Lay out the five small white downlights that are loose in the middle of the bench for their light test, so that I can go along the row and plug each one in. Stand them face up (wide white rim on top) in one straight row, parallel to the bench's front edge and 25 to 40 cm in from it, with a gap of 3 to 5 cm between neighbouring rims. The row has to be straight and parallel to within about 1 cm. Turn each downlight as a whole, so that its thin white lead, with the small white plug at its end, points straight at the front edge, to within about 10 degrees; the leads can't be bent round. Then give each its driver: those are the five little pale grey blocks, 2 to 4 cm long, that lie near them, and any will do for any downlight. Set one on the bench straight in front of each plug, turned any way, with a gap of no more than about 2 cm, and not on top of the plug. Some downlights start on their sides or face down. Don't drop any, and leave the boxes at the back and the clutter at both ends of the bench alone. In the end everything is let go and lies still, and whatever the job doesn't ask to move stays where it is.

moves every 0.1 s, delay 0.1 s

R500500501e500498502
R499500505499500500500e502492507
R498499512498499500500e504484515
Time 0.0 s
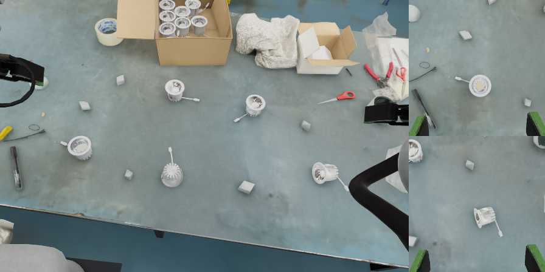C560 R596620331507588547600497492086e567577184 L416622349504589546600499494085e421575199

R496499521496499500500e507473526
R495499532494498500500e509461539
R492500544492497500500e511451554
R490504555491497500500e512444569
R486509564490497500500e511442583
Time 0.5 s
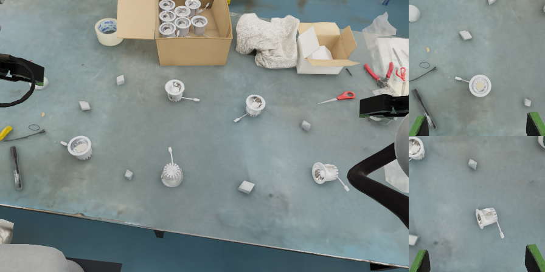C560 R595621336505590543600496495086e570570191 L416622349504589546600499494085e421575199

R482516572488497500500e510443595
R477524579488496500500e508448606
R472533584487496500500e505456615
R467543586487496500500e502466621
R462552586487496500500e498477625
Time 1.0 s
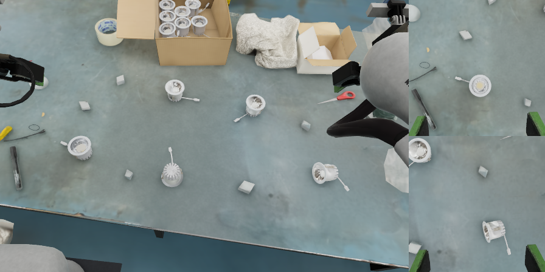C560 R589628358504595531600495502086e574554219 L416622349504589546600499494085e421575199

R458561584487495500500e494490625
R456569580488495501500e490502623
R454575575489495501500e487513619
R453579568489496501500e485523611
R453581560490496501500e484531602
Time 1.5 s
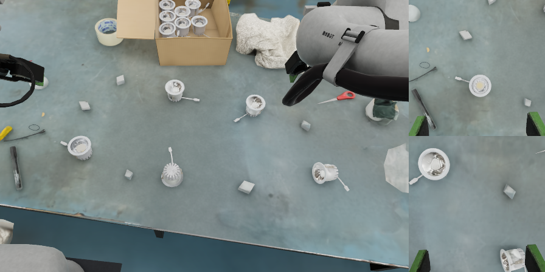C560 R574652382502599515599496511086e574551259 L416622349504589546600499494085e421575199

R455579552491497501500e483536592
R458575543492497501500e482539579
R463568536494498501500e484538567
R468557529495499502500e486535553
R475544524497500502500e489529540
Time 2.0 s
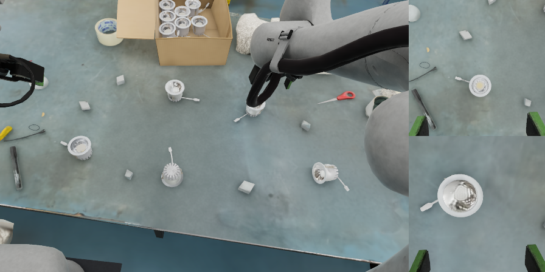C560 R560682395502600502598498518086e569561288 L416622349504589546600499494085e421575199

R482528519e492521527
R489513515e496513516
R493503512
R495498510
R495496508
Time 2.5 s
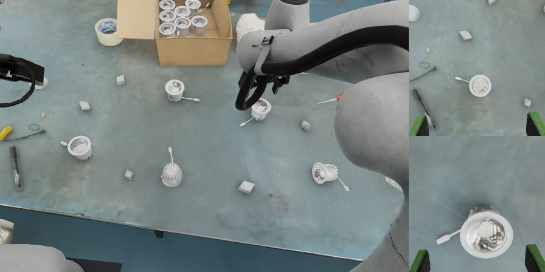C560 R556692399501600499598499520086e567568297 L416622349504589546600499494085e421575199

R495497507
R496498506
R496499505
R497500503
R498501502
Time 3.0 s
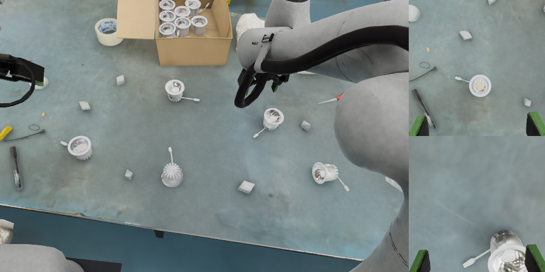C560 R555691400500600500598500518086e567568297 L416622349504589546600499494085e421575199

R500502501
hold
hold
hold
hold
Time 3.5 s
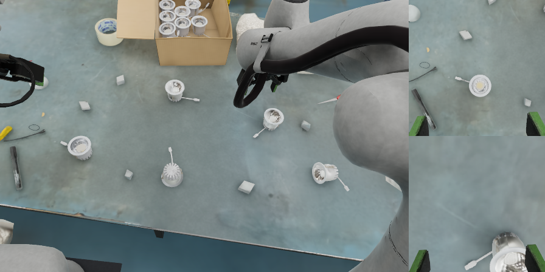C560 R554691401500600500598500518086e567568297 L416622349504589546600499494085e421575199

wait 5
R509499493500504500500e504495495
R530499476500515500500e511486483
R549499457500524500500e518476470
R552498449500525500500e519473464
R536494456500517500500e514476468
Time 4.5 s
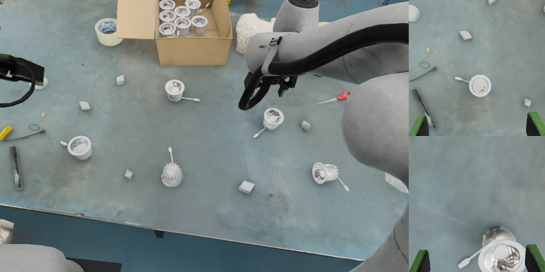C560 R562693397500600500600500503086e569567296 L416622349504589546600499494085e421575199

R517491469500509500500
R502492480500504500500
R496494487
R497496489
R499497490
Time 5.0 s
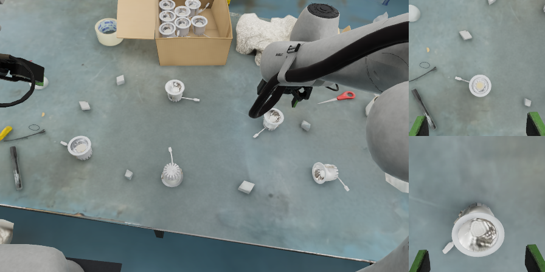C560 R569692389500600500600500492086e573562290 L416622349504589546600499494085e421575199

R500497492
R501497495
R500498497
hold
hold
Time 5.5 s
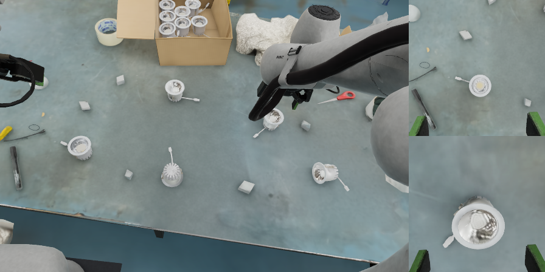C560 R569691387500600500600500492086e572561288 L416622349504589546600499494085e421575199

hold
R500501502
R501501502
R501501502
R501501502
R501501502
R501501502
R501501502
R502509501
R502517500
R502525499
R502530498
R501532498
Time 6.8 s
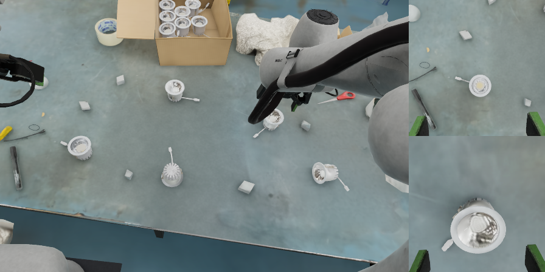C560 R569694387500600500600500492086e572562290 L416622349504589546600499494085e421575199

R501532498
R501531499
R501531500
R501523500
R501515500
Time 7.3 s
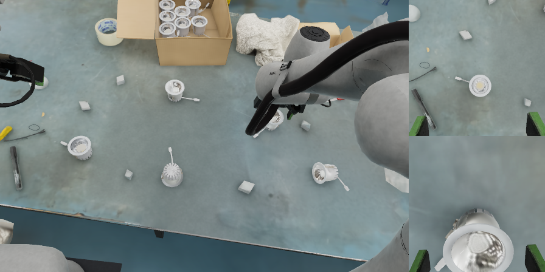C560 R569705386500600500600500491086e572566295 L416622349504589546600499494085e421575199

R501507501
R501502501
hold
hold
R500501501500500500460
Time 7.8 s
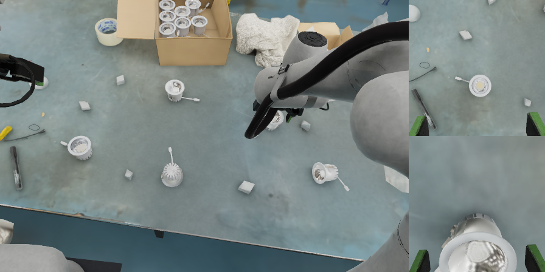C560 R569708386500600500600500491086e572567297 L416622349504589546600499494085e421575199

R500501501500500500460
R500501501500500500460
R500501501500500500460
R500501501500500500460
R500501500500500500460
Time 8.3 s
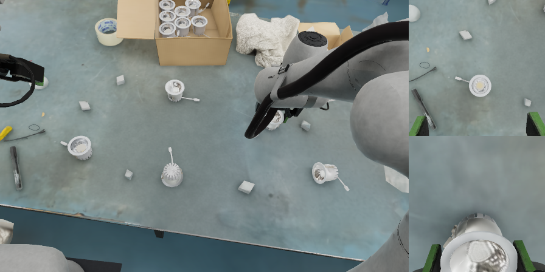C560 R569708386500600500600500491066e572567297 L416622349504589546600499494085e421575199

R500501500500500500460
hold
R500489500
R500476500
R500463500
R500453497
R501459494
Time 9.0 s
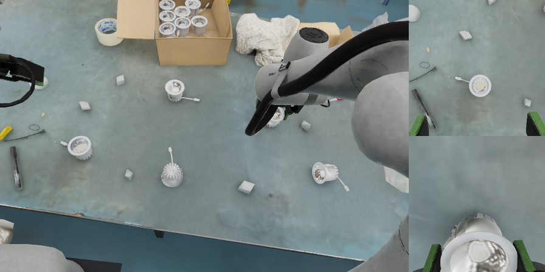C560 R569704388500600501600500491066e572567296 L416622349504589546600499494085e421575199

R501470491
R501482490
R501491489
R501494489
R501494489
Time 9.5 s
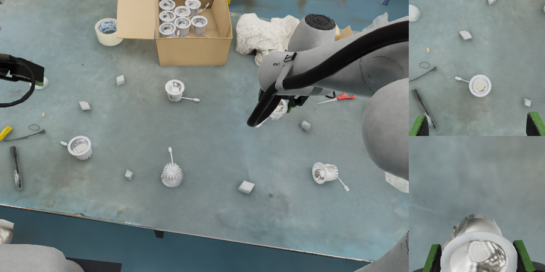C560 R569697389500600502600500491066e572564292 L416622349504589546600499494085e421575199

R501494491
R500493493
R500495495
R500497497
hold
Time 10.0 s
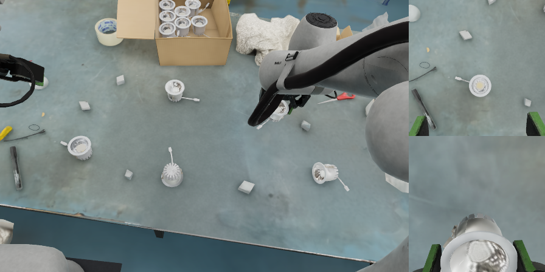C560 R569695387500600500600500491066e572563290 L416622349504589546600499494085e421575199

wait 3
R500501502
R500501502
R500501502
R500501502
R500501502
R500501502
R494501496500492500490
R489501491500484500490
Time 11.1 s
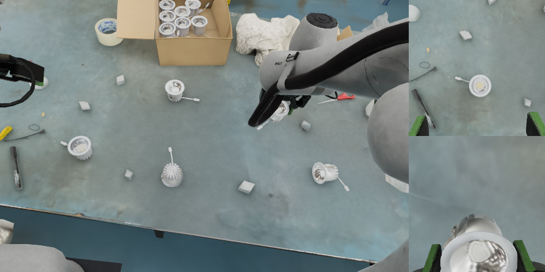C560 R569695386500600500600500492066e572562290 L416622349504589546600499494085e421575199

R484501486500478500490
R482500482501475499490
R482498480501474499490
R482496480502473500490
R483496480502473500490
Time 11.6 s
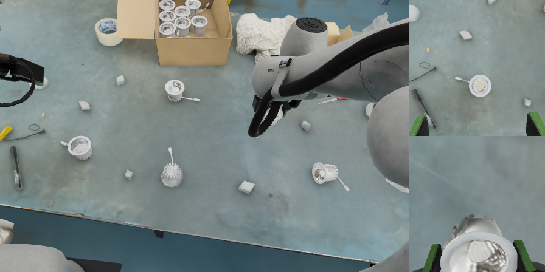C560 R563697382501600498598500517066e571561288 L416622349504589546600499494085e421575199

R483496480503473500490
R484500480503473500490
R484504480502473500490
R488512484502478501490
R491516489502484501490
